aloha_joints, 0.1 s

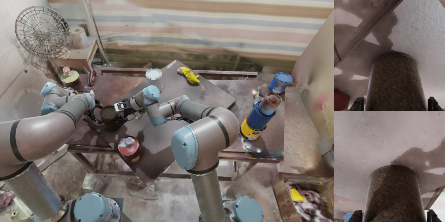R joints 119 -55 95 -156 -52 -51, 489 307 118, 0 71 -71, -100 0 0, 87. L joints 104 -72 111 -115 -133 110, 486 377 119, 0 -70 -71, 100 0 0, 87. Camera -122 34 1061, 57 -1 -82, 2 -100 3
[1.818, -1.260, 1.929, -2.009, -2.318, 1.914, 1.00, 2.082, -0.960, 1.661, -2.717, -0.911, -0.895, 1.00]

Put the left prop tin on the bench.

[1.817, -1.262, 1.931, -2.013, -2.318, 1.912, 0.87, 2.084, -0.959, 1.659, -2.716, -0.911, -0.894, 0.87]
